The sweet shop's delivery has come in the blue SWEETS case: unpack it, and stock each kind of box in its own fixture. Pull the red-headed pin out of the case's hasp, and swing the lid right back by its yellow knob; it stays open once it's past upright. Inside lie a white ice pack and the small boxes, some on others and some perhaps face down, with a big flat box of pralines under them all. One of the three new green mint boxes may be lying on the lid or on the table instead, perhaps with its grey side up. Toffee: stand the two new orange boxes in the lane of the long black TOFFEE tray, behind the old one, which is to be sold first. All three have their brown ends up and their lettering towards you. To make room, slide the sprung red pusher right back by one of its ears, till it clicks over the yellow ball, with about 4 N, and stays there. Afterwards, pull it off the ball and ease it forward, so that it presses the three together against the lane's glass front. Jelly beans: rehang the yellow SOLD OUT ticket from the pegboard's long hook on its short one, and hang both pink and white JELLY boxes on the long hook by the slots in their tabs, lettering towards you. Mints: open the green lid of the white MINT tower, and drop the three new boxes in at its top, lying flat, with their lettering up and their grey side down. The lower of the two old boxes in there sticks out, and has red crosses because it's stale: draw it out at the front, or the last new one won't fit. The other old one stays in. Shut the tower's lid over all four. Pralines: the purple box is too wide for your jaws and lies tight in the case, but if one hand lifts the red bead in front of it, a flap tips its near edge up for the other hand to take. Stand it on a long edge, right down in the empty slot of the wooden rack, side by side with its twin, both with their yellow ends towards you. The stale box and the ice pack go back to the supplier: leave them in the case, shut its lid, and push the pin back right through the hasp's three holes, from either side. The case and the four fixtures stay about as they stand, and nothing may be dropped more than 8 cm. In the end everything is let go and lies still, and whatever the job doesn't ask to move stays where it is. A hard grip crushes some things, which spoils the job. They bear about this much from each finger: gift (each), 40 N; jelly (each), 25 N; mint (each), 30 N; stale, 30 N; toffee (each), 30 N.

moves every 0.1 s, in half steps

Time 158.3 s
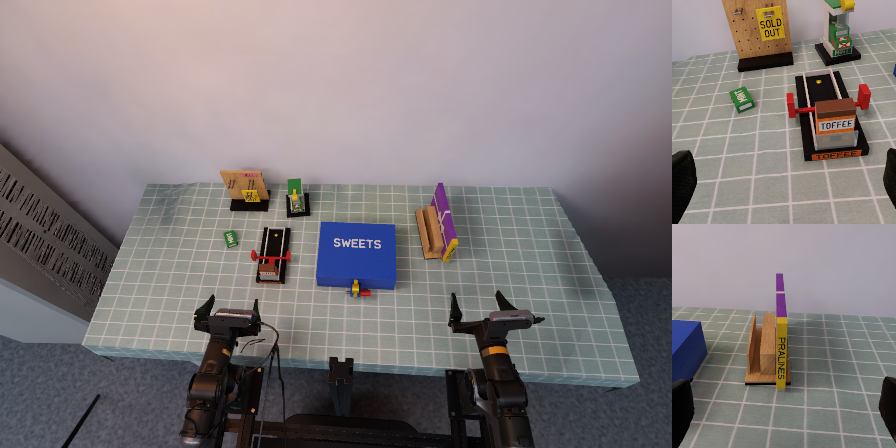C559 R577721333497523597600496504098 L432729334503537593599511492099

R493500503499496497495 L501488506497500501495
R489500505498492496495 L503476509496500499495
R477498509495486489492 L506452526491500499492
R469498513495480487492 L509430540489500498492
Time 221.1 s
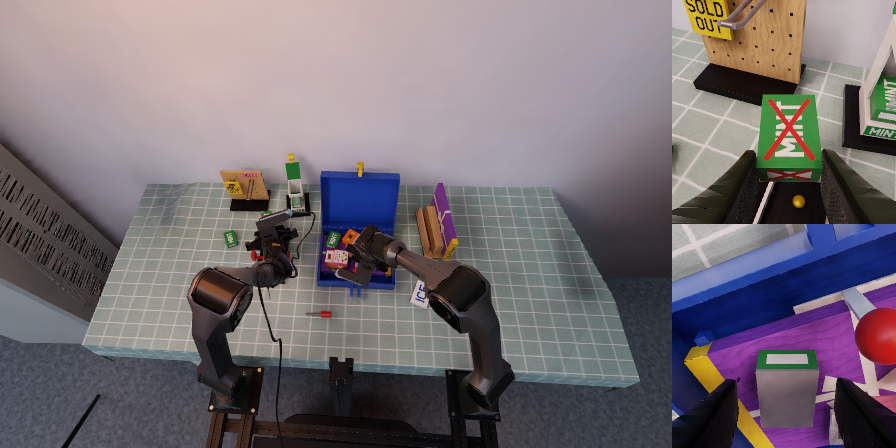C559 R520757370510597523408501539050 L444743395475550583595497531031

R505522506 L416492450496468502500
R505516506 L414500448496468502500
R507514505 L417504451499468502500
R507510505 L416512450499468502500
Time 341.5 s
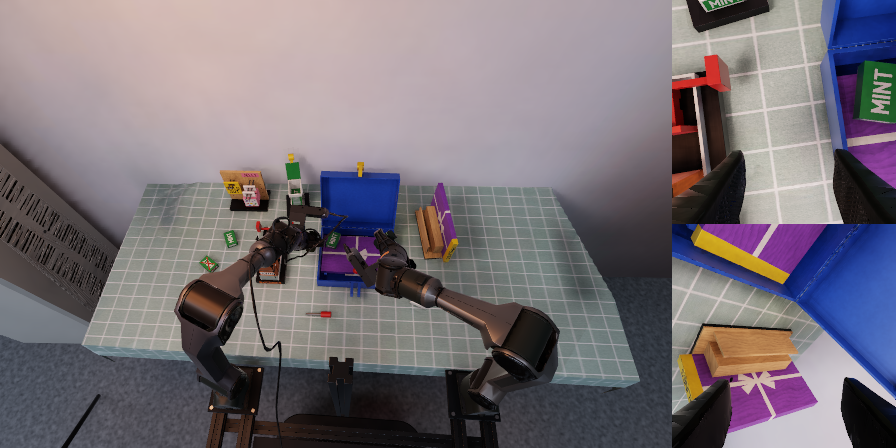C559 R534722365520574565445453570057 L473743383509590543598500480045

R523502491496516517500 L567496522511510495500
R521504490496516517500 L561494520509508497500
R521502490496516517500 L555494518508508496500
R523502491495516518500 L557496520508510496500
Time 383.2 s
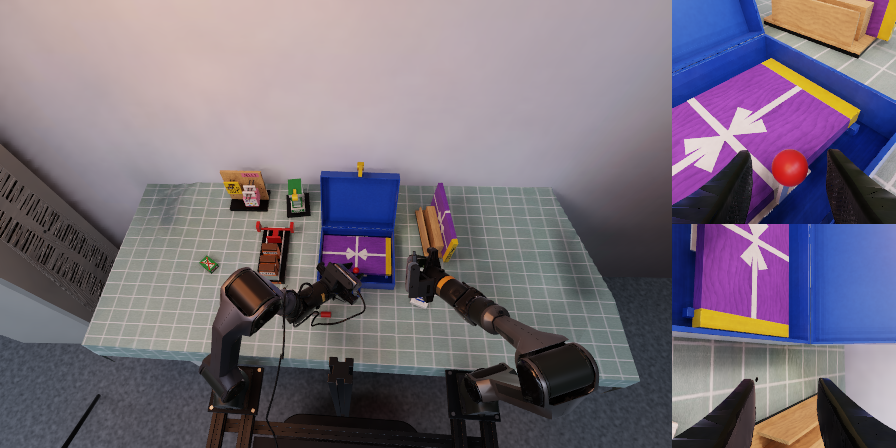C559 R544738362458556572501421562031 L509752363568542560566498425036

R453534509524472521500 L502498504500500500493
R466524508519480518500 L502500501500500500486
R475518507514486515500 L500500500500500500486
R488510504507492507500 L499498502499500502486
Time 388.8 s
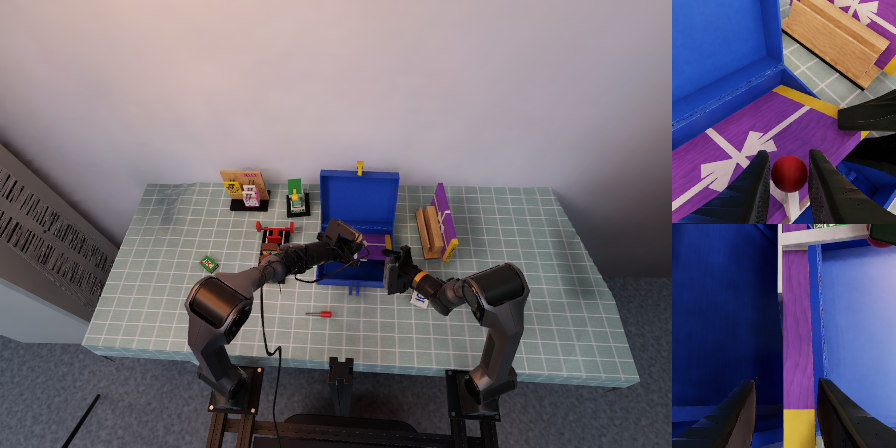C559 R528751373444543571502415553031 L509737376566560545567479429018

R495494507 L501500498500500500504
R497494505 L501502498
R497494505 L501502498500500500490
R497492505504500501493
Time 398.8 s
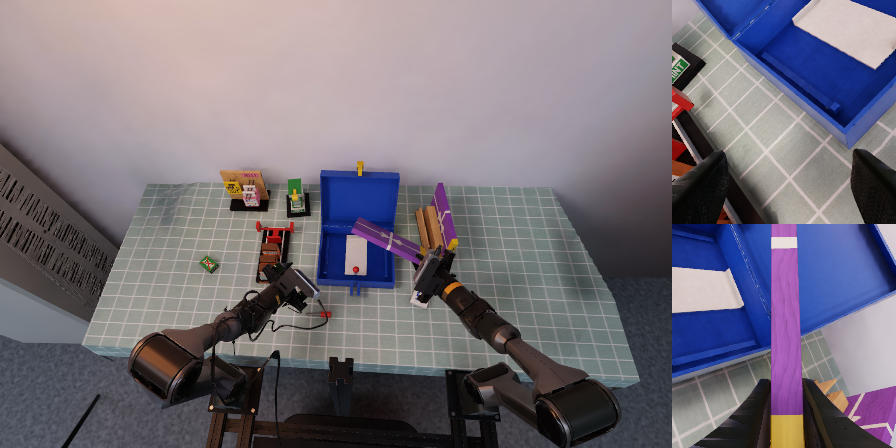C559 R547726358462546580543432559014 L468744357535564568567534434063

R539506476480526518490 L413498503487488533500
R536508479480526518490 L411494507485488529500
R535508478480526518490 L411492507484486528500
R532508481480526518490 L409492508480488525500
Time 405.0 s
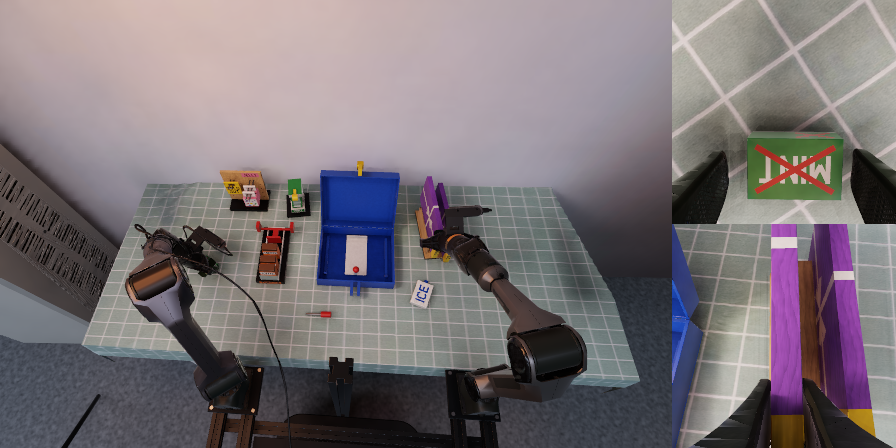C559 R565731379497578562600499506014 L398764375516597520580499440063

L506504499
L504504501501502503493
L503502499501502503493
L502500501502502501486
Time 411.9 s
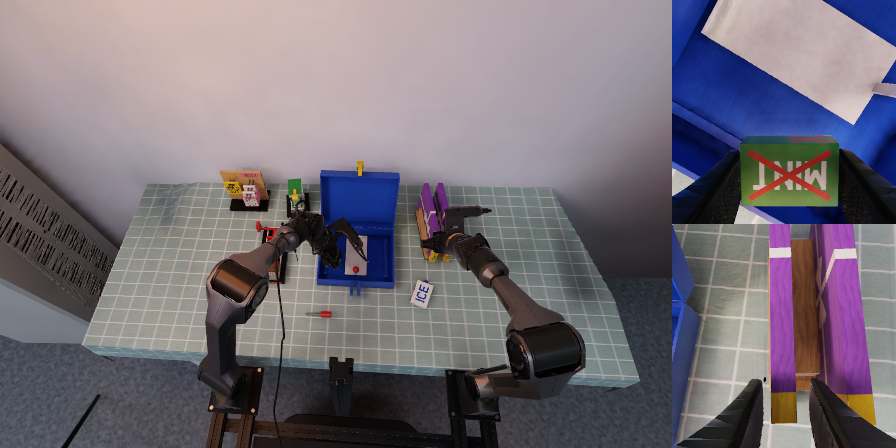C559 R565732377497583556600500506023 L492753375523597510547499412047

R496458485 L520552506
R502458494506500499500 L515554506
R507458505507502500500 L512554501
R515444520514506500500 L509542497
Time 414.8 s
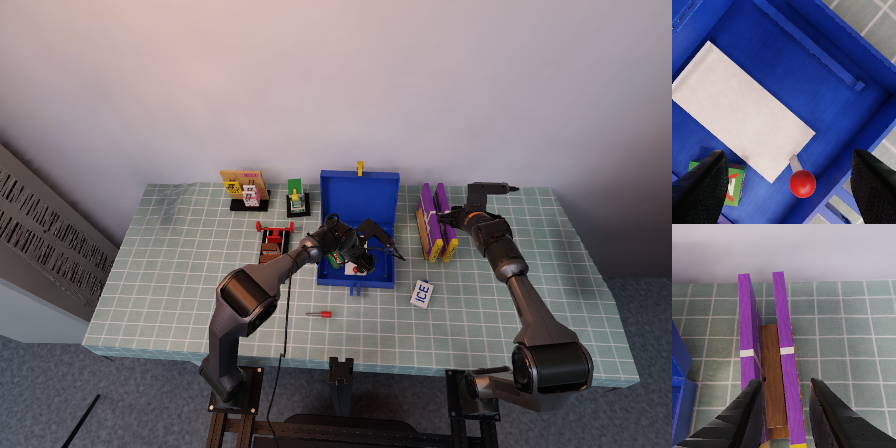C559 R573710384501572569600501497023 L513742368526595520562500422063

L571472478509474494500
L574482478509474494500
L575492476509472494500
L575496476510472492500
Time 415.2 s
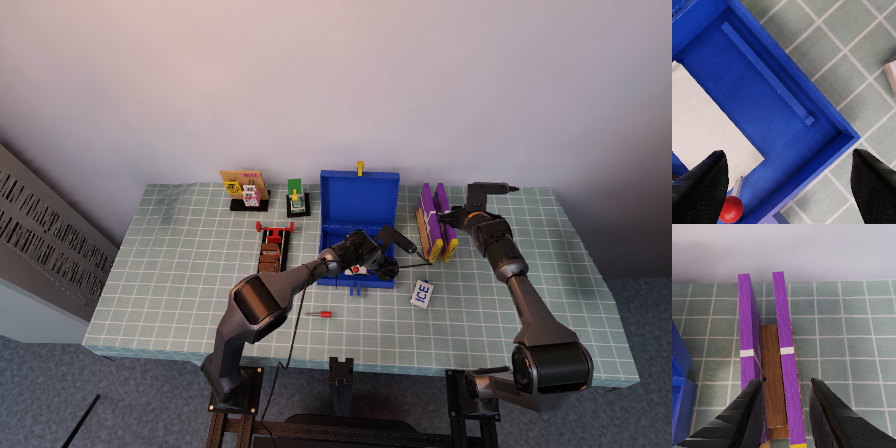C559 R573710384501572569600501497023 L525741362525593527572501431063

L574500473510472492500
L574504470510472490500
L571506471510474490500
L570510465510474490500
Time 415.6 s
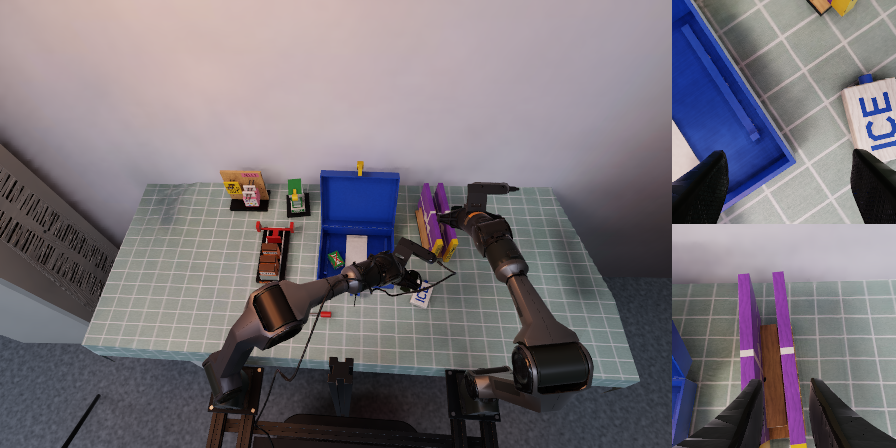C559 R573710384501572569600501497023 L537743356524591534581501442063

L568512464511474491500
L563512465510476492500
L542506478506482495500
L529504483505484496500
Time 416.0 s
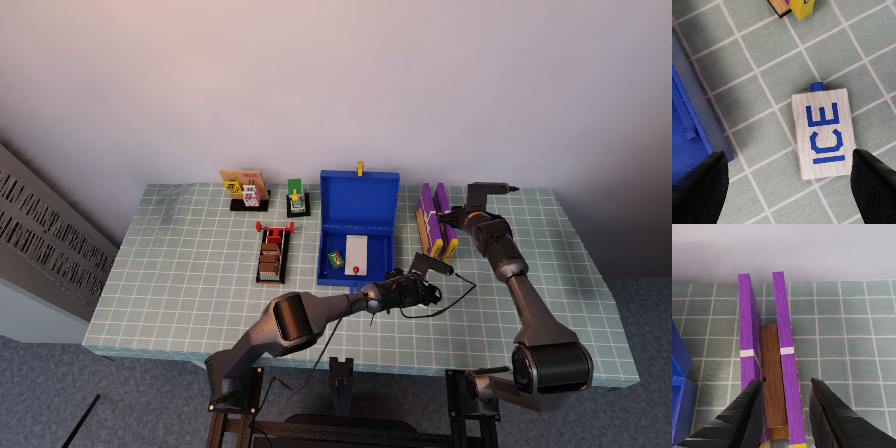C559 R573710384501572569600501497023 L547747349523589539587499450063

L522502486507484497500
L522502486507486497500
L519502486507488497500
L516500491506490499500
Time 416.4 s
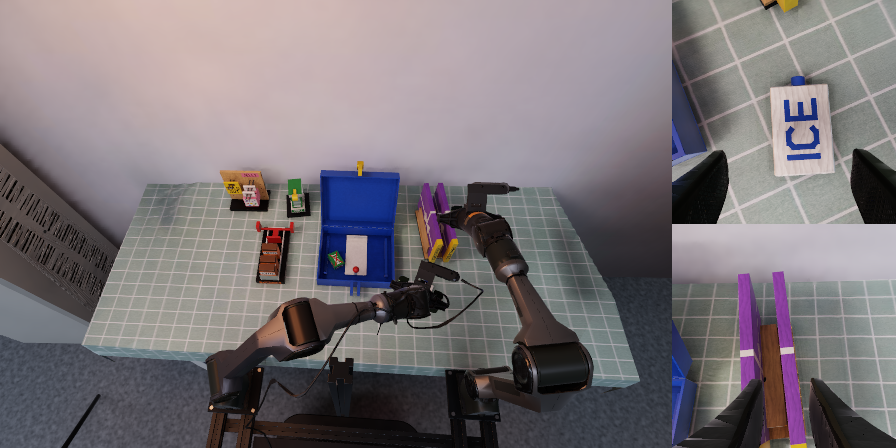C559 R573710384501572569600501497023 L551749345522588542590498455063

L512496496506490499500
L508496498506492499500
L508494498506492499500
L509496497506492499500
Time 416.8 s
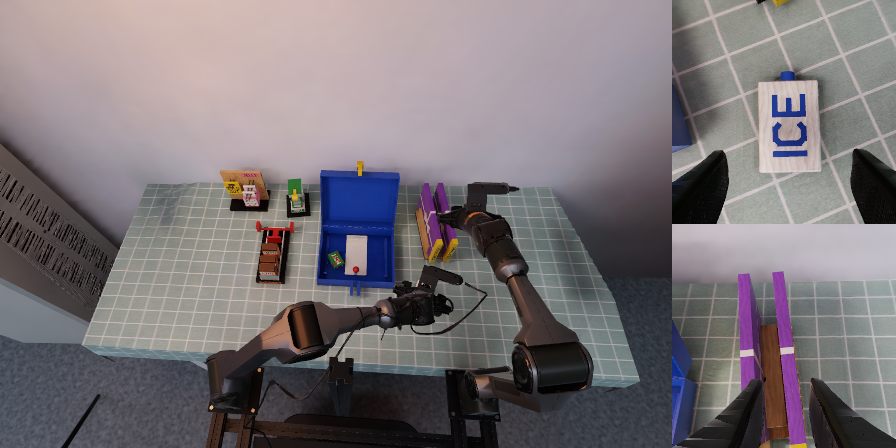C559 R573710384501572569600501497023 L553750343522588543591498458063

L509496497504492498500
L504494501503494499500
L501490506
L499488509
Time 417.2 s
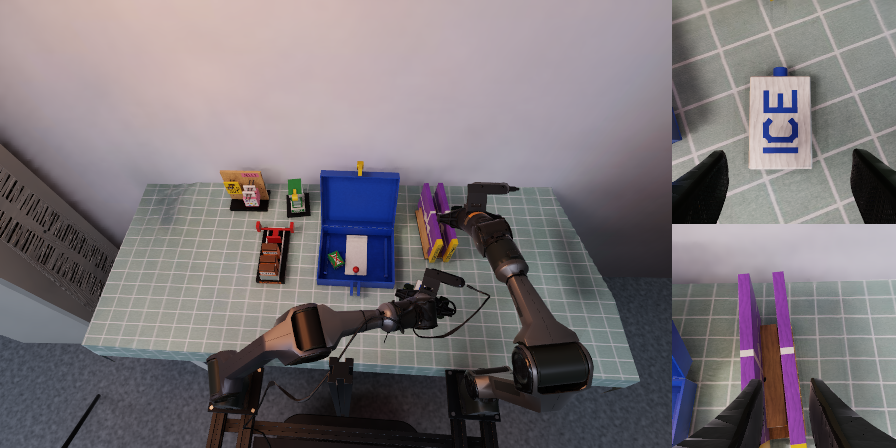C559 R573710384501572569600501497023 L554751342521587544592498460063

L497490508
L497490508
L497490508
L498492506
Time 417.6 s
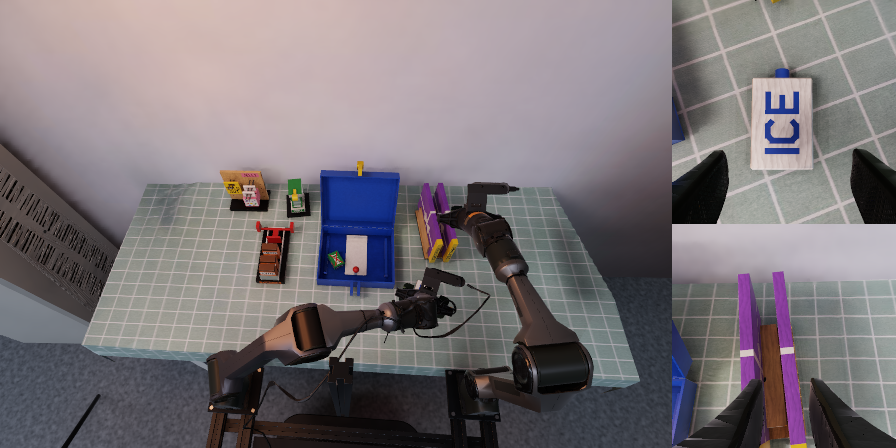C559 R573710384501572569600501497023 L553750342521587544592498460063

L498494506
L499496504
hold
hold
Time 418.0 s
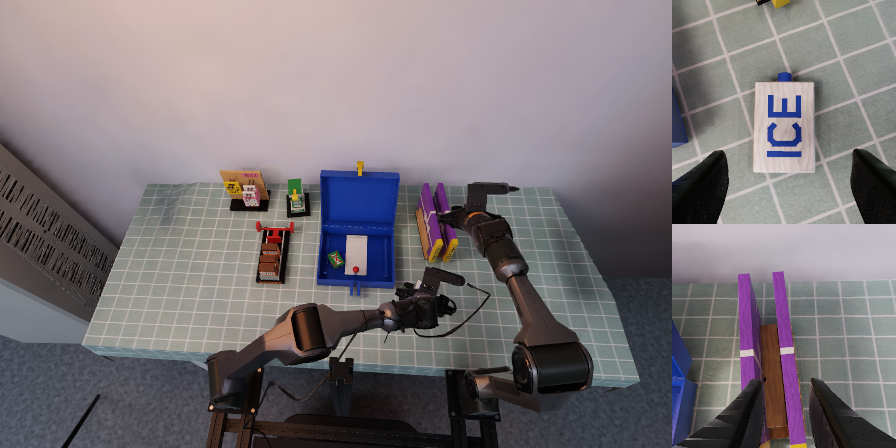C559 R573710384501572569600501497023 L553750343520587545592499461063

hold
L501504506
L501512513
L506530523
L508546530
L512558535
L512562535
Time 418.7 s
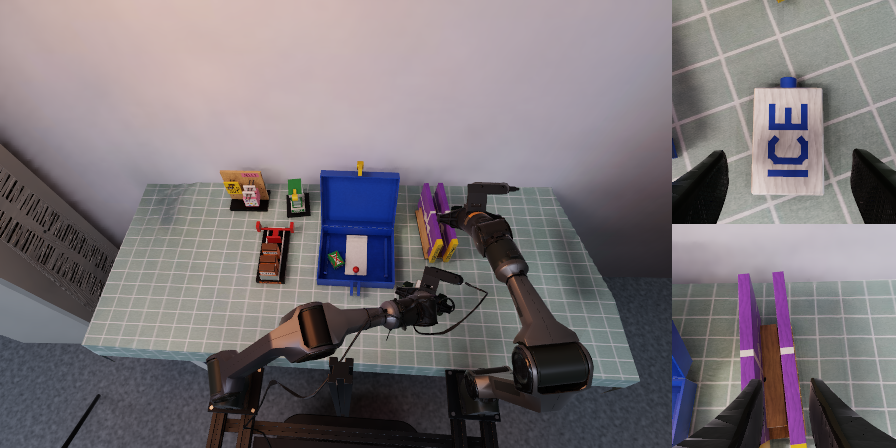C559 R573710384501572569600501497023 L554756346519587545592499461063

L512552528
L511542522
L509526516
L509514511
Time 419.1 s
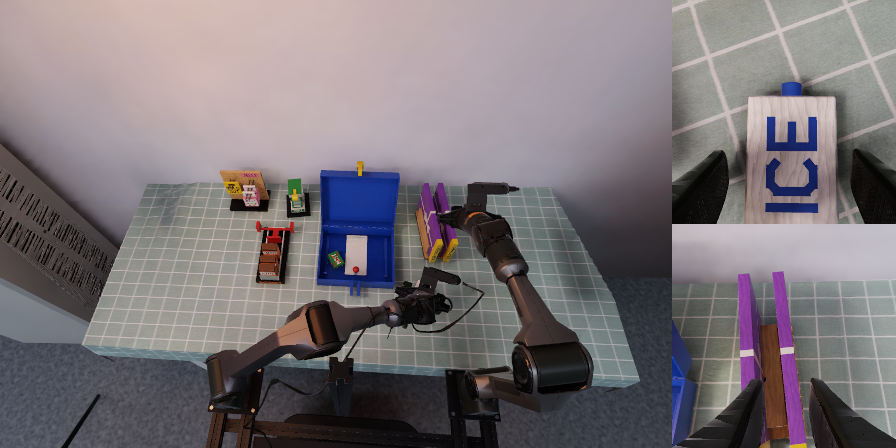C559 R573710384501572569600501497023 L555763349519587545592500461063

L506506509
L505504506
L504504508
L503504507
L503504507502500497495
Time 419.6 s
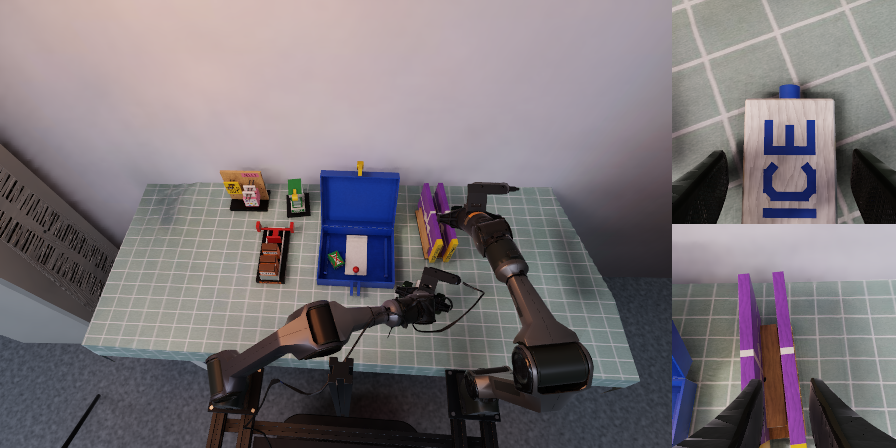C559 R573710384501572569600501497023 L555764349519587545592500461063

L503502507502500497495
L501504506501500498492
L497506501499500502492
L497506501499500502492
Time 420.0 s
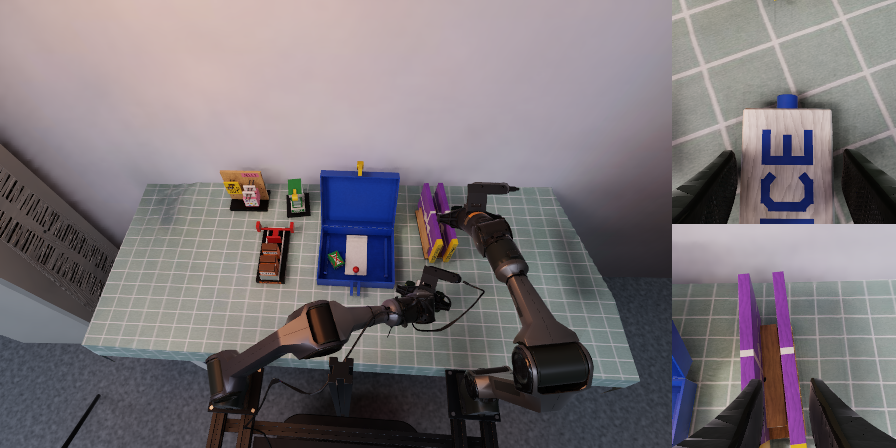C559 R573710384501572569600501497023 L556764350521586546592498461052

L498504499499500502492
L498502499499500502492
L499500497500502500494
L499500497500500500495
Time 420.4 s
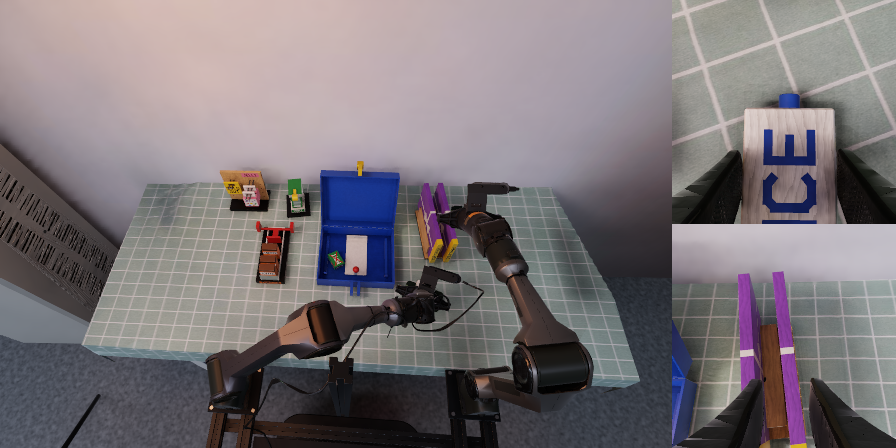C559 R573710384501572569600501497023 L556764350521586546592499461047

L499500497500500500495
L499500497500500500506
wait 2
L498492499
L497484501
L497460501
L497434501
L500426500
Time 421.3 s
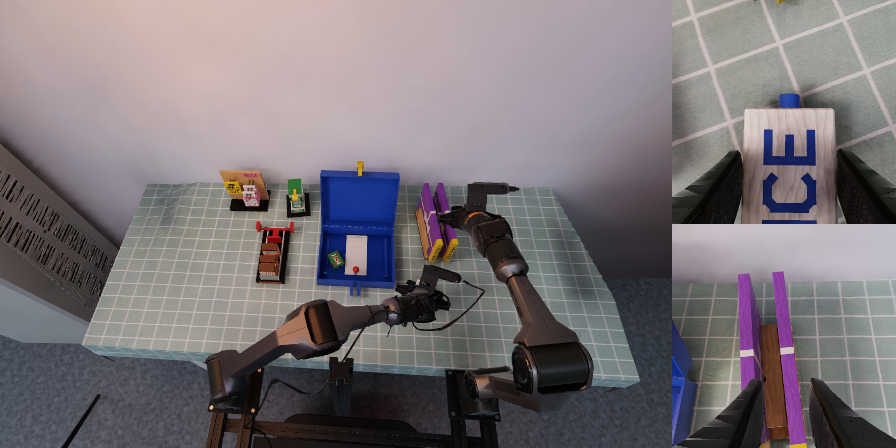C559 R573710384501572569600501497023 L555760350520587545592500461047

L504426501
L504448501
L503468502
L502480501
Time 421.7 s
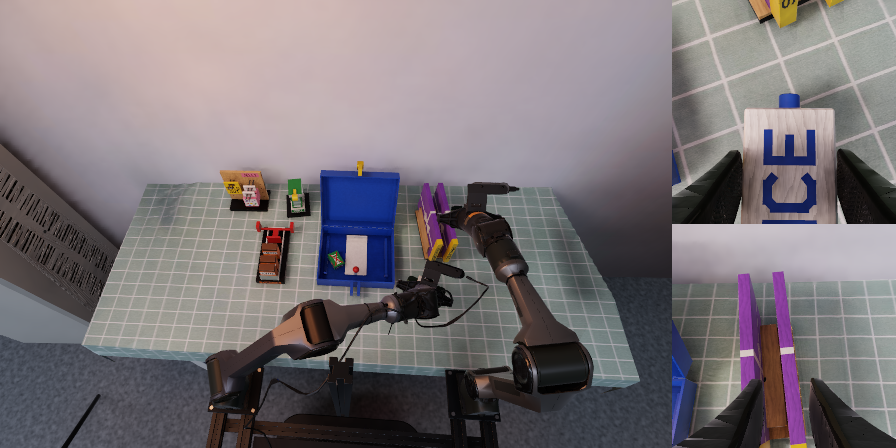C559 R573710384501572569600501497023 L555755350520587546592500461047

L504482501
L503482502
L503482502
L504484501
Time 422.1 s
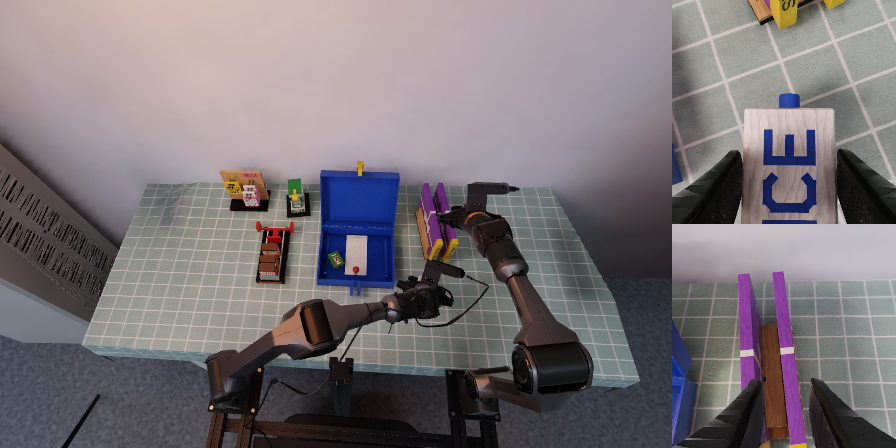C559 R573710384501572569600501497023 L555754350520587546592499461047

L503488502
L502494501
hold
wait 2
L493496510500502500500
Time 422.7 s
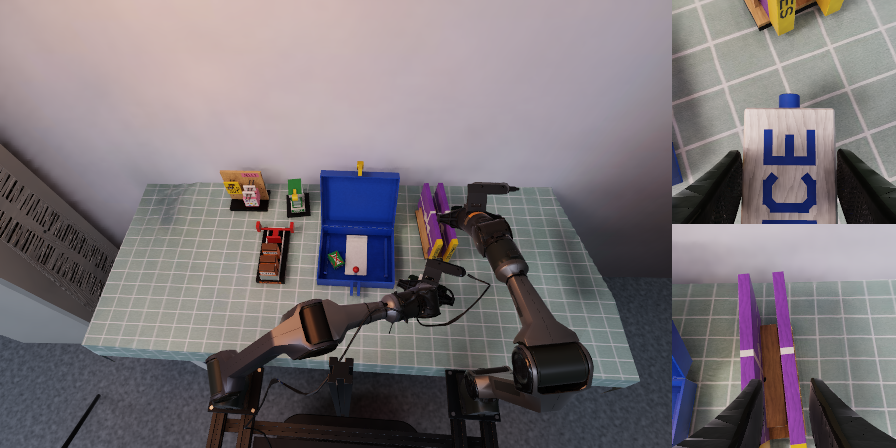C559 R573710384501572569600501497023 L556752350521586546592499461047

L486490517500504500500
L467484538500508500500
L455484552500512500500
L464490546500512500500
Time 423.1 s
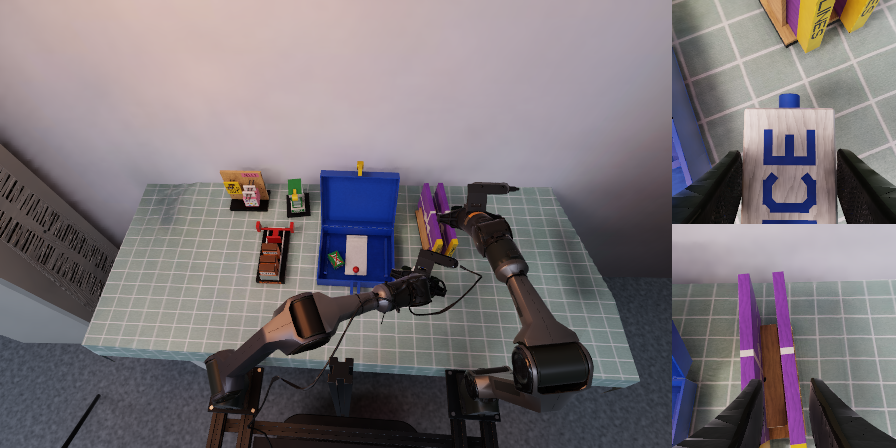C559 R573710384501572569600501497023 L550749356521587545591499458047

L462494549501512498500
L457498553501512498500
L453498555501512498500
L447502563501512498500
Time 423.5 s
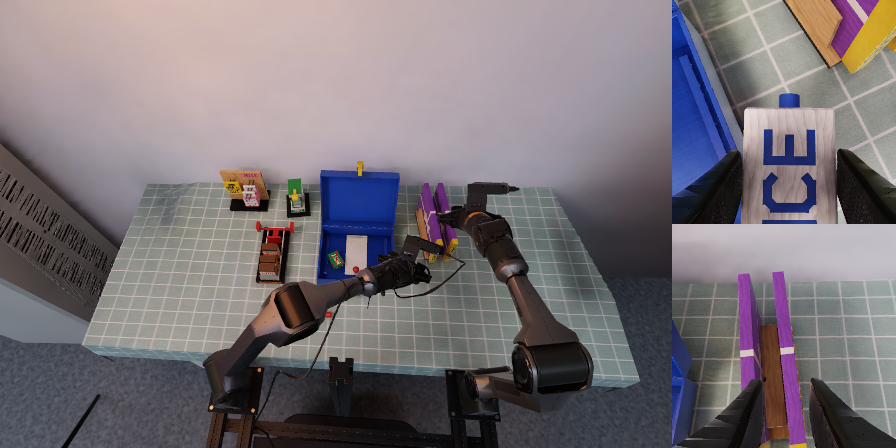C559 R573710384501572569600501497023 L542748365524587544588500453047

L446504565501510498500
L445508562501510498500
L448512561501510498500
L448514561501510498500
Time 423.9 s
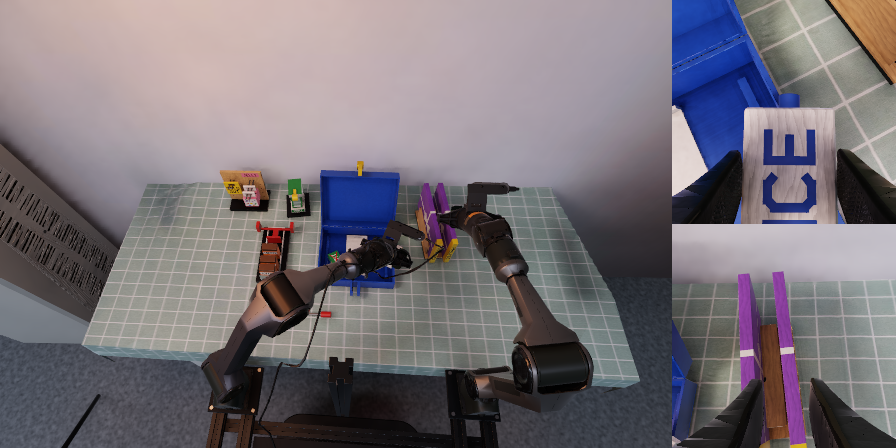C559 R573710384501572569600501497023 L532749376525587543586500450047

L457516555501508498500
L464526548501508498500
L472538541501506498500
L484554528
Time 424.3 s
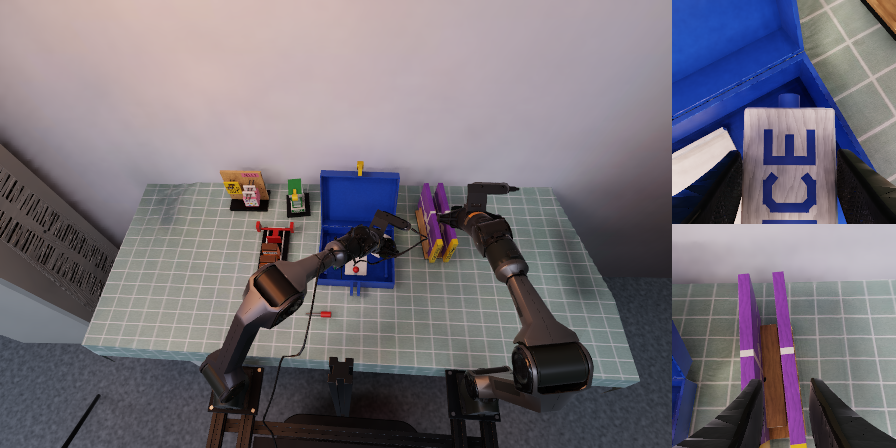C559 R573710384501572569600501497023 L526751385527586542585500447047

L494568513
L499566502
L503556499
L503540499
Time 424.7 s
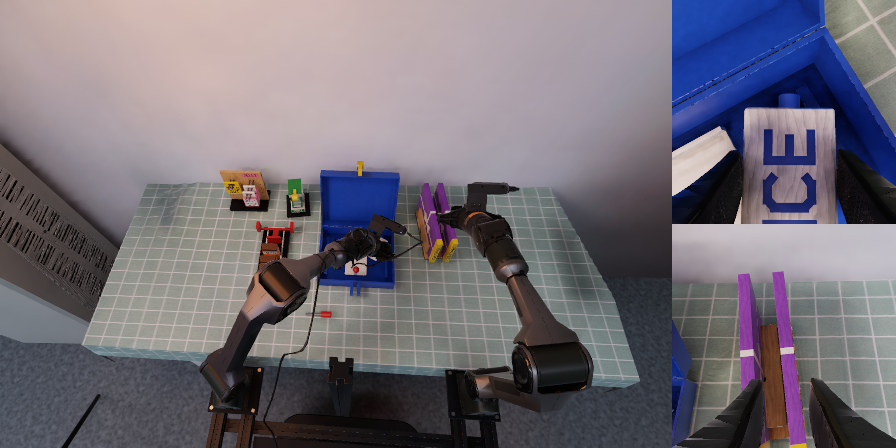C559 R573710384501572569600501497023 L524759386527587541584499446047

L503528499
L503520499
L503516499
L501516498501502498514
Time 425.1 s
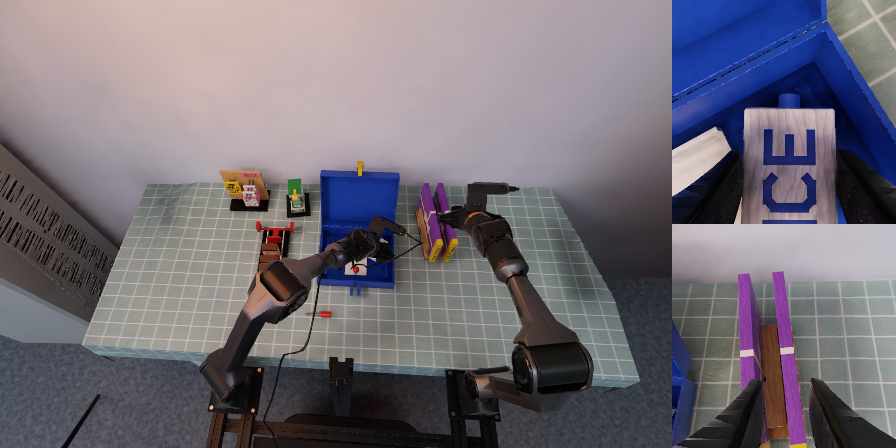C559 R573710384501572569600501497023 L525760386527587542584499446050

L501514498501502498513
L502514497500502500508
L502512497
L499510497
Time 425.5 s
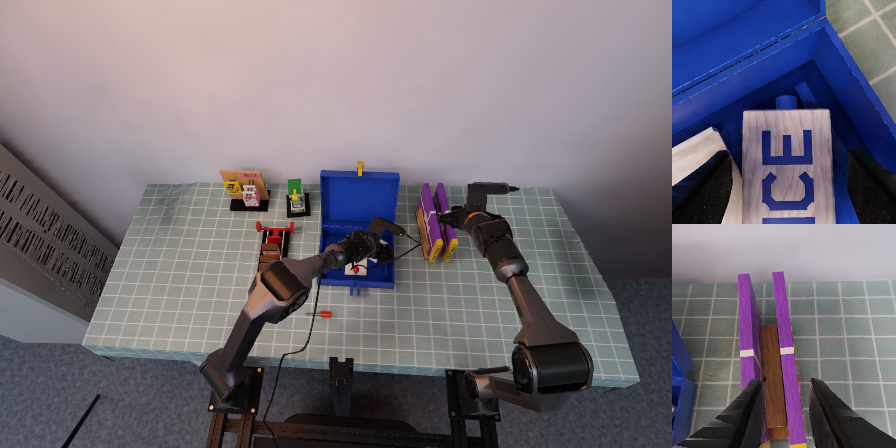C559 R573710384501572569600501497023 L525762386528586542584499446059

L500506500
hold
hold
L498494499
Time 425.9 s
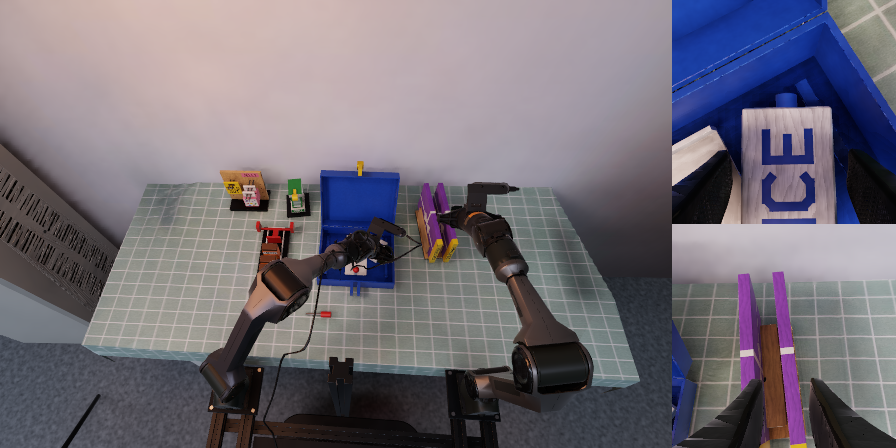C559 R573710384501572569600501497023 L525762385528587541584499446059

L498488496
L494468491
L492446487503498499500
L486416495507494497495
L482400502509488497495
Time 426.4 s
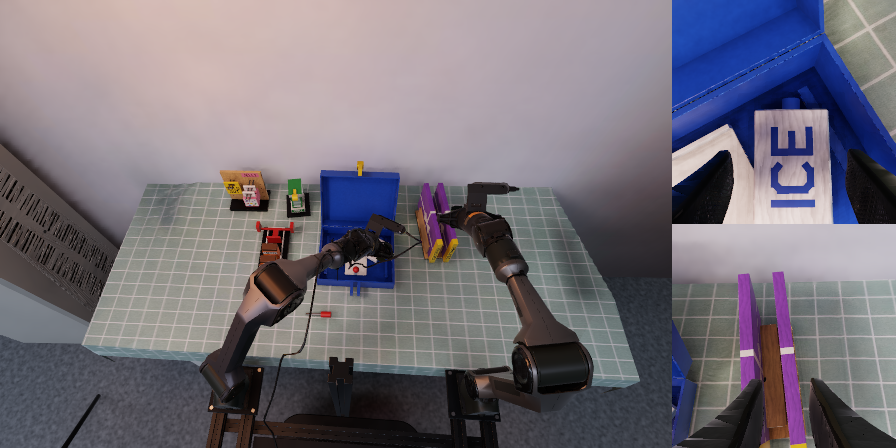C559 R573710384501572569600501497023 L523754385528585544585499447057

L475392519516480494492
L471390536522474493492
L469386549527468489492
L468384558530466489492
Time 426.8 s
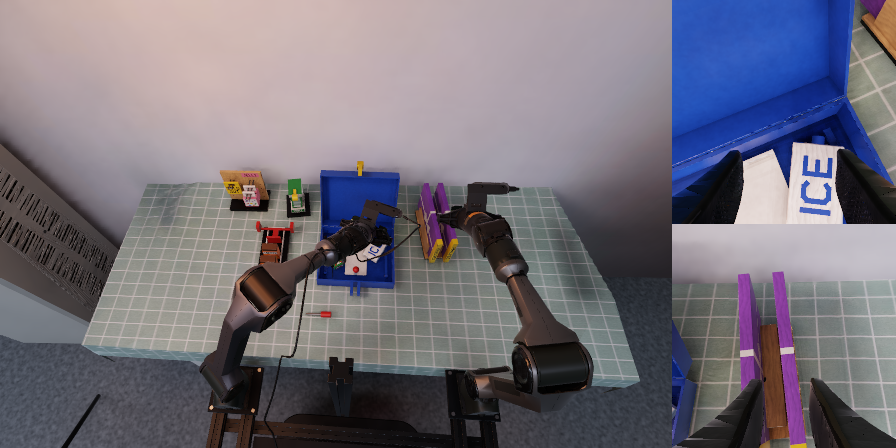C559 R573710384501572569600501497023 L520738391525578558591502458046

L469378563532464488492
L468376565532464488494
L466376564533462487500
L464376563533462487500
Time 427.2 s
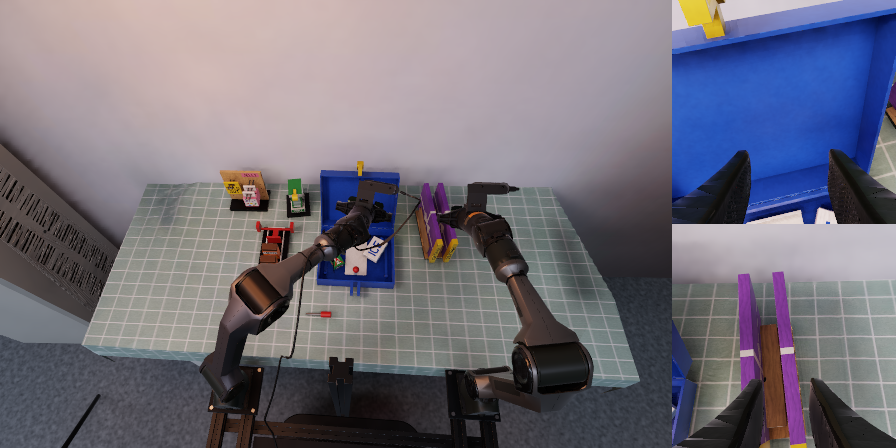C559 R573710384501572569600501497023 L516720401518565574597502475039

L464384556531464487500
L467394552527466489500
L470424540520474492500
L475450529513480495500
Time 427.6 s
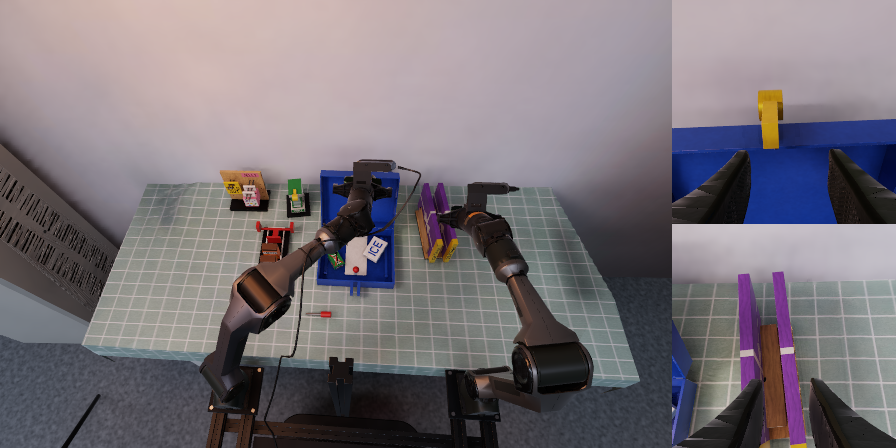C559 R573710384501572569600501497023 L514705409511553584599498489039

L480476515507486497500
L484488509503490499500
L487494505502494501500
L489494505
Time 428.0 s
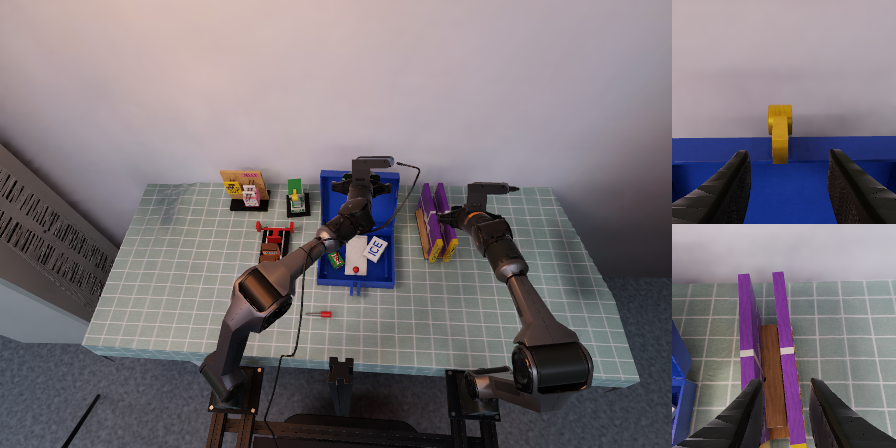C559 R573710384501572569600501497023 L513703410508550586600498492039

L491494503
L491494503
L491494503
L493496503
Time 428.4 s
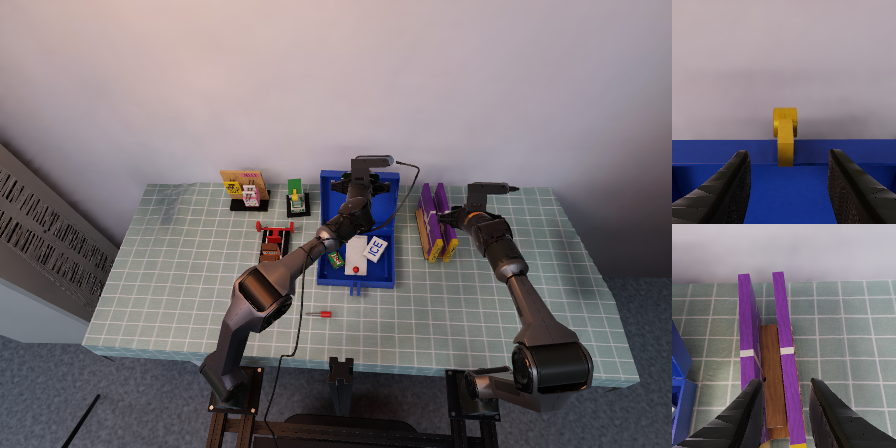C559 R573710384501572569600501497023 L512703411507550586600498493039

L496498502
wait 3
L501504506
L501508513
L503518531
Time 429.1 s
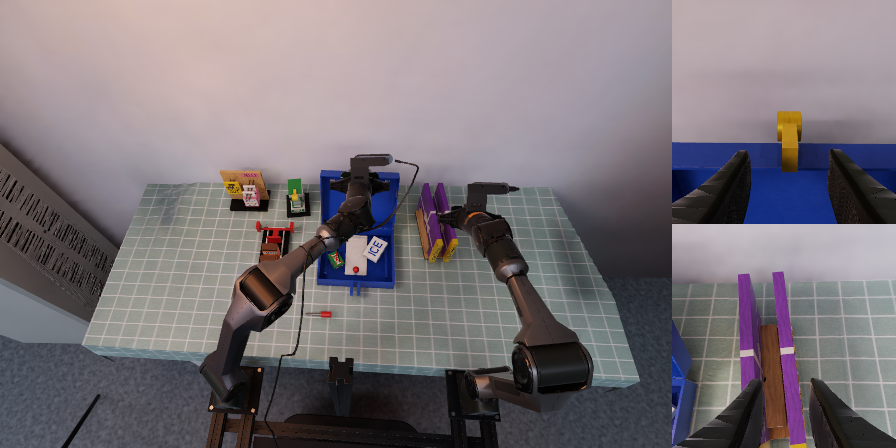C559 R573710384501572569600501497023 L511703412506550587600498495039

L504524544
L507530553
L510534556
L513530545
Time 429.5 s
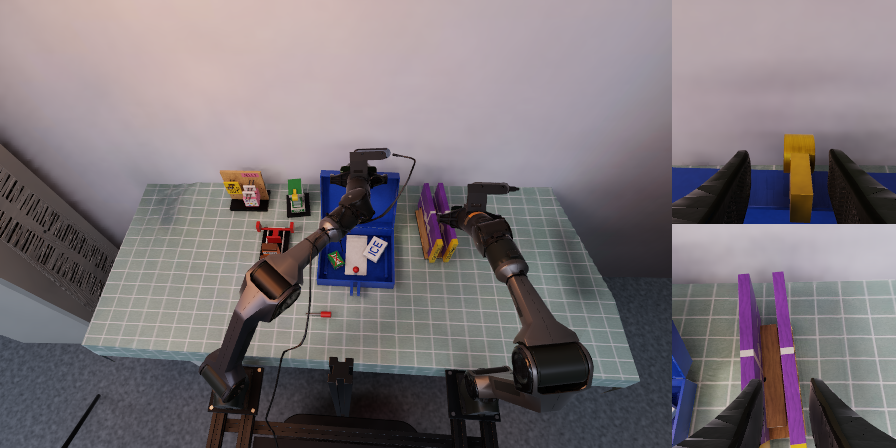C559 R573710384501572569600501497023 L511708421504550587600499496039

L513524533
L514514519
L512506511
L511502505
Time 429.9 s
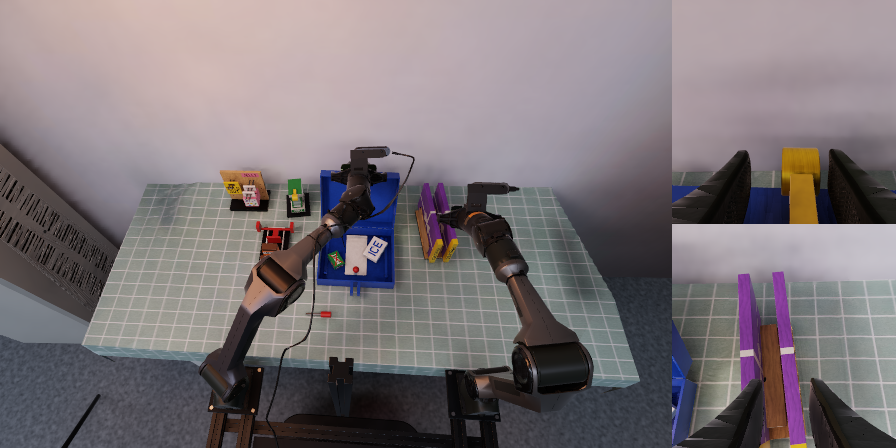C559 R573710384501572569600501497023 L511711425504550587600499496039

L511500502
L510500500
L511500498
L511500498499504497495
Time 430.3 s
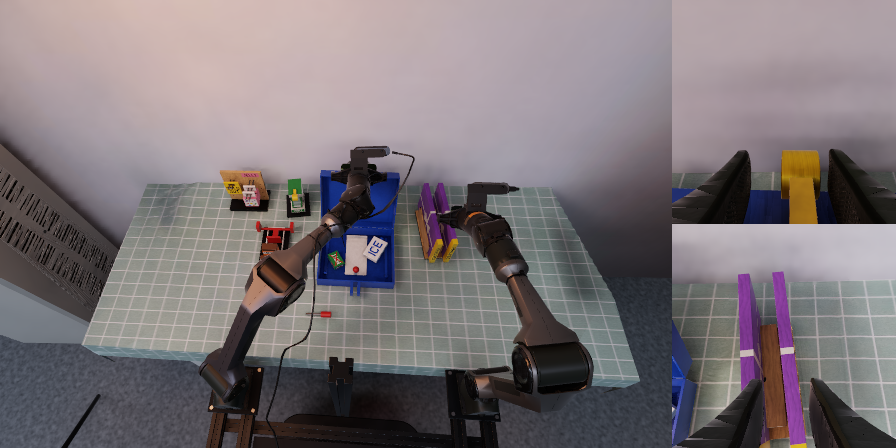C559 R573710384501572569600501497023 L511711425504550587600499496038

L508500498499504497495
L508500498499504497492
L506500499500502500492
L501500498500502500492
